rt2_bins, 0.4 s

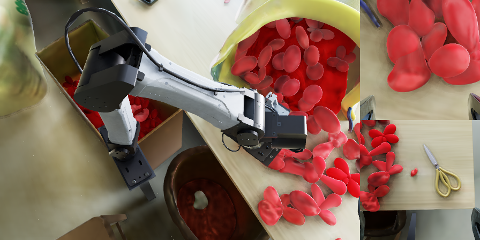R 273 -270 313, 47 1 -88, 1 -100 0, 98. L 295 56 97, 39 7 -92, 29 -96 5, 85. Camera 6 -60 753, 22 36 -91, 86 -51 0

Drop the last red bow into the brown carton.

0 128 128 128 128 128 128 0 137 130 96 129 129 130 67
